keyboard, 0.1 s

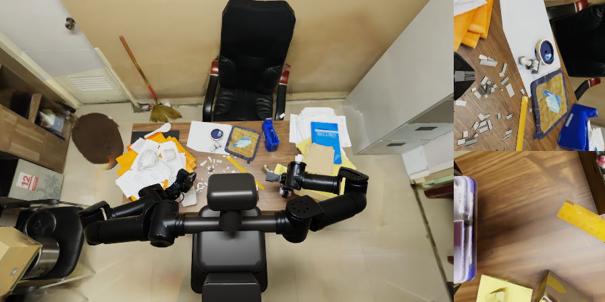R 343 1327 264, 9 100 -3, 25 1 97, 99. L -189 1247 318, 44 62 65, 83 0 -56, 0. Camera 1388, 0 94 35, 100 0 0

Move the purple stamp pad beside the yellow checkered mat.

R> a10 r12 w6 q3 x41
